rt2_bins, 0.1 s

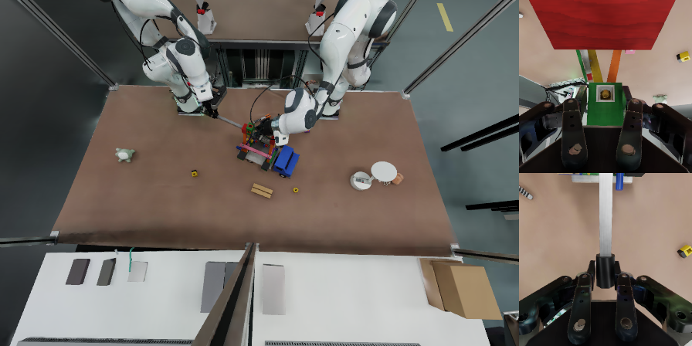R 288 -236 290, 5 4 -100, 91 -41 3, 24. L 389 -12 283, -28 -63 -72, 91 -40 0, 40. Camera 877 25 1053, -31 0 -95, -2 100 0

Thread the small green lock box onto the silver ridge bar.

0 127 127 128 128 128 128 255 128 128 128 128 128 128 255
